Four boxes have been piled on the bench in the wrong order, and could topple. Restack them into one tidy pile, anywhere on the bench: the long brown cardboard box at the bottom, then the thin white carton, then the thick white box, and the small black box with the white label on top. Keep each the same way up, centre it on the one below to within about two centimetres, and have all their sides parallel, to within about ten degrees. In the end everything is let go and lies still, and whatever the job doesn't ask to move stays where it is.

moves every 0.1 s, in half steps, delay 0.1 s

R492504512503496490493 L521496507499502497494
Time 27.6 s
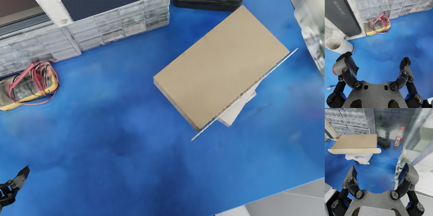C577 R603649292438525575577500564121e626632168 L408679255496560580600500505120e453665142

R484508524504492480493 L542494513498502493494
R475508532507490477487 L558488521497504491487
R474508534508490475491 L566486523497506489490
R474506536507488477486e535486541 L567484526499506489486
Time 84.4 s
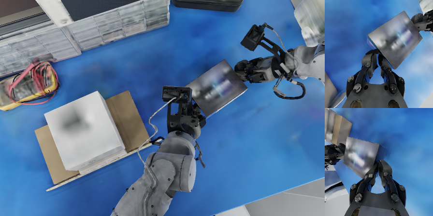C577 R551708318428569508550544574000e617601271 L523710298528564572595472488000e457672189

R480496479496494505500 L520480502505504497500
R480494479496496505500 L520480502505504497500
R479494481496496505500 L520480502504504495500
R479494481496494505500 L520480502504504495500
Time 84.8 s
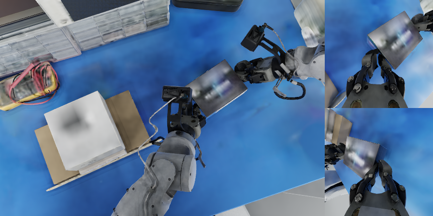C577 R551708318428569508550544574000e618601271 L523710298528564572595472488000e457672189

R479472481497494503500 L520460502506504496500
R479448481497494503500 L518438502505504497500
R477430480496496505500 L514418502505504497500
R475424479496496507500 L512412502505504497500
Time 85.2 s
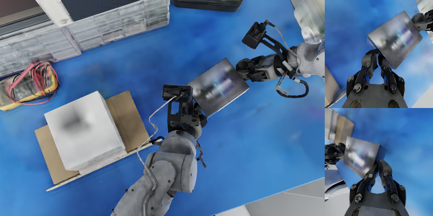C577 R551703318428569507550544574000e619597269 L523705298528564571595472488000e457672189

R466422476498496506500 L501412498506504496500
R458424474498496506500 L493416496506504496500
R447430468498498506500 L477424493505504497500
R440438466498498506500e517484478 L470430490505506497500
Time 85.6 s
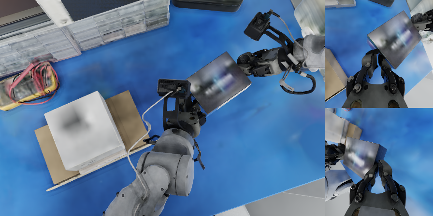C577 R548690317428569508551545573000e624591265 L520691296529564571595471487000e453671191

R431448459496496505500e511490487 L461442485505506497500
R425454459498498508500 L453448483505506497500e467498479
R422462454498498506500 L450458480504506499500e467498471
R420466453 L449466477503506497500
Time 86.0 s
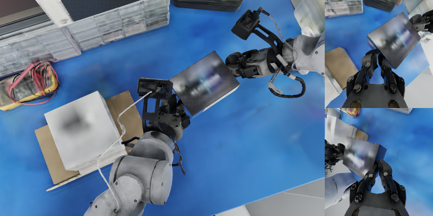C577 R538682313428569510553545572000e625588262 L510682293531563571595471484000e445671189

R420468453498496506500 L449468477503506497500
R421468452498498506500 L449470477503506499500
R422470450 L449470477503508499500
R421468452499496504500 L449470477503508499500
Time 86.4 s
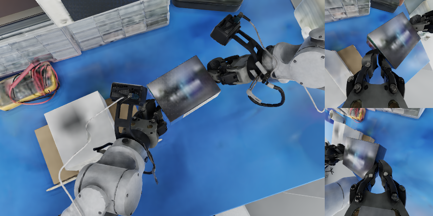C577 R525677308428569512555545570000e621585264 L497678289533563570594471481000e436669183

R421468452 L447470477503506499500
R422470450497496503500 L447470475503506499500
R422470450497498503500e473496519 L447472475503506499500e476488463
R424470450e471498518 L449472477501506496500e478488464
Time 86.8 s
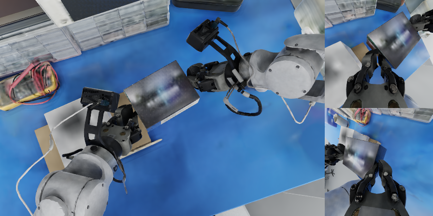C577 R513673303429569514557545569000e616582268 L484674285535563570594472479000e428666176

R423470452498496506500 L449472477501506496500
R423470452498496506500 L449470477503506499500
R424470450499496504500 L449472475503506499500
R424470450499498504500 L449472475503506499500
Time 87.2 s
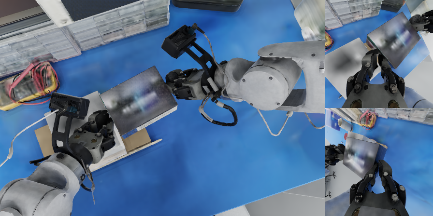C577 R500669298429569516559546567000e609581272 L471669280537563569593471476000e423663169

R424470450 L449472475503506499500
R424470450499496504500 L449472475503506499500
R425470453 L451472476501506498500
R425470453499496504500 L451474476501506498500
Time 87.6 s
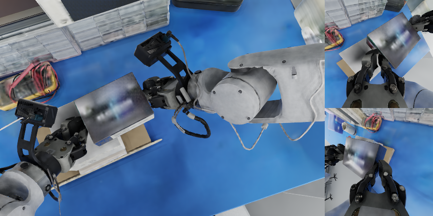C577 R488664292429569517560546565000e599579275 L458665276538563568592471474000e418658162

R422472454501498504500 L449478477503508497500
R422476454e444508518 L449484477503508497500e477470465
R424492455499496504500e441520519 L452502478501506498500e482470465
R432506457 L460514481
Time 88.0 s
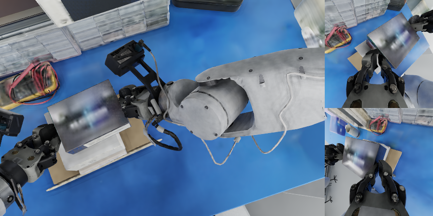C577 R475662287430569519562545564000e589579278 L445662271541562567591472471000e414653156

R451506463499496504500 L480514485
R469512473499496504500 L498518493501504496500
R476518478498496506500 L508522496501506496500
R480520477499496504500 L511524497501504496500
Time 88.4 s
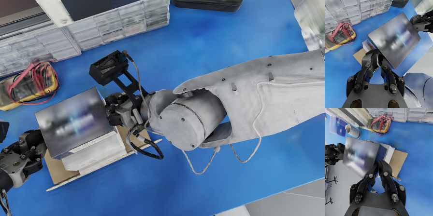C577 R469666284430569520563545563000e582582281 L438667269540563566591472471000e414652152

R482516477499494504500 L513520498502504494500
R483510480499494504500 L516514497502504494500
R485506481499496504500 L518510497501504496500
R487504483 L519508500503504497500
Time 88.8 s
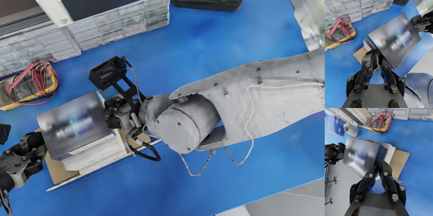C577 R468670284430568520562545564000e579585282 L437671269541563566591472471000e416652151

R488504484499494504500 L521506500503504497500
R488502484499494504500 L521506498501504496500
R489502482 L521506500501506496500
R487502483 L521506500503506497500
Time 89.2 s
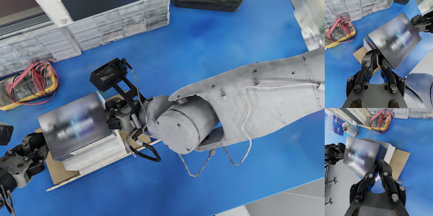C577 R468673284430568520562545564000e578587282 L437674269540563566592472471000e416652150

R487498483 L521500500503504497500
R489494482 L521496500502504494500
R489492482 L521494500502504494500
R489492482 L521494500501504496500
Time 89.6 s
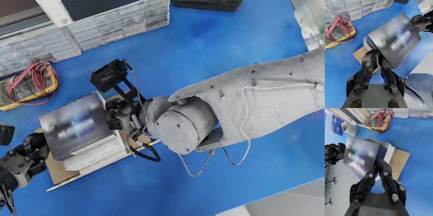C577 R468674284430568520562545564000e578587282 L437675269540563566591472471000e417653150

R487492481497496503500 L521494500501504496500
R487492481497496503500 L521494500501504496500
R487492481499496504500 L521494500503504497500
R487492481499494504500 L521494500503504497500
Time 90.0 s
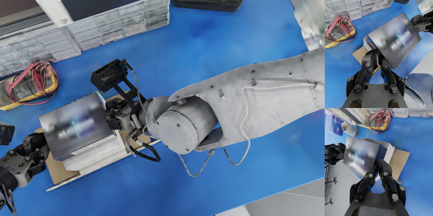C577 R468674284430568520563545563000e578587282 L437675269540563566591472471000e417653150

R487492481499494504500 L521494498503506497500
R487490481499494504500 L521494498501506496500
R487490481499496504500 L521492498501504496500
R493494489499496504500 L513496498501504496500
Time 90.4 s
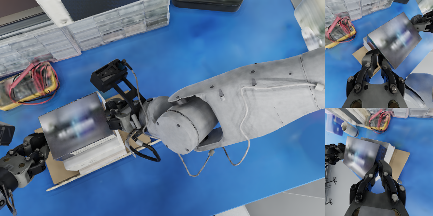C577 R468674284430568520563545563000e578587282 L437675269540563566591472471000e417653150

R499496496499494504500 L505498497503504497500
R512492502497496503514 L492494491501504496514
R527490509497498501505 L479490487501502496505
R536480505500500500514 L467482477500500500514
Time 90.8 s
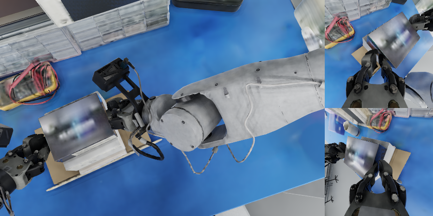C577 R469673284428567518560547564004e581587282 L436674268543562566590470468004e417652149

R544474499501500498510 L467476466499500502510
R543468491500500500528 L473470460499500502528
R543466491502500501521 L475468459499500502521
R537470489500500500527 L479470462499500502527
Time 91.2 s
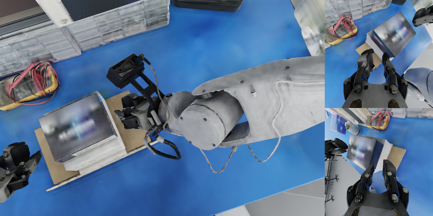C577 R477667283428567518560547564028e589583280 L431669261544562566590470468028e416649144

R533474490500500500517 L481474467499500502517
R520486496501500498510 L490486480500500500510
R509496499 L496496494
Le498492493
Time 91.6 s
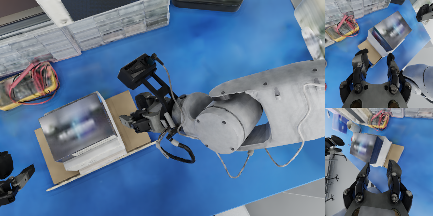C577 R482663282428567518560547565050e595580277 L428664256544562566590470468050e417647140

Le497492495
hold
hold
hold
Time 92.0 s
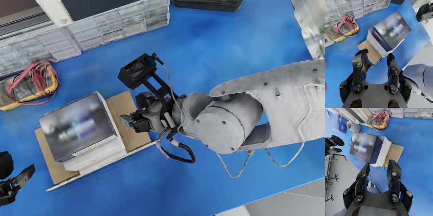C577 R482663282428567518560547565050e595580277 L428664256544562565590470468050e417646140

hold
hold
hold
hold
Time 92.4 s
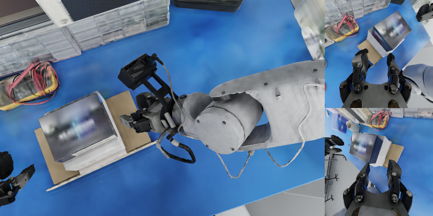C577 R482663282428568518560547565050e596580277 L428664256544562565590470468050e417646140

hold
hold
hold
hold
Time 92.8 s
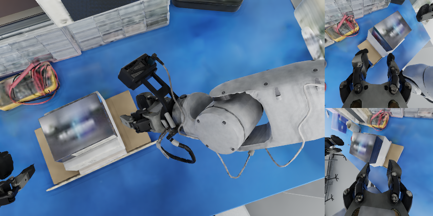C577 R482663282429568518560547565050e596580277 L428664256544562565590470468050e417646140

hold
hold
hold
hold
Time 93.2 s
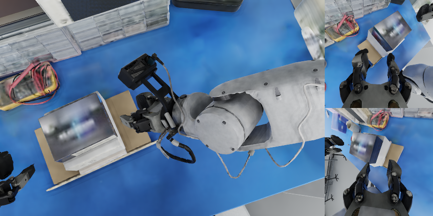C577 R482663282429568518560547565050e596580277 L428664256544562565590470468050e417646140

done
